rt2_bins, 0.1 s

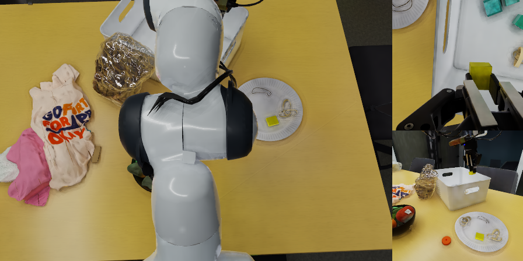R 704 -160 206, 2 -17 -98, 48 87 -14, 25. Camera -2 -5 1014, 40 -5 -92, -14 -99 0

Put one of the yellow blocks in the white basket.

0 128 128 107 126 129 142 255
